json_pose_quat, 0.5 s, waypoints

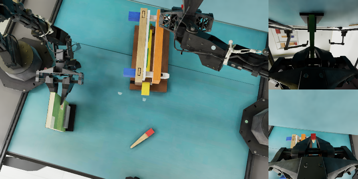R 248 -58 238, 75 11 -65, 15 -99 0, 18. L -110 268 113, -95 -19 -26, 20 -98 -1, 15. Camera -206 -21 979, 23 6 -97, 26 -97 0
{"right": {"position": [0.248, -0.058, 0.238], "rotation": [0.030, -0.907, -0.071, -0.415], "gripper": 0.018}, "left": {"position": [-0.110, 0.268, 0.113], "rotation": [0.060, 0.789, 0.082, -0.605], "gripper": 0.015}}

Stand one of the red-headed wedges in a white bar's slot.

{"right": {"position": [0.259, -0.022, 0.260], "rotation": [0.099, -0.864, -0.048, -0.492], "gripper": 0.000}, "left": {"rotation": [0.061, 0.791, 0.078, -0.604], "gripper": 0.000}}
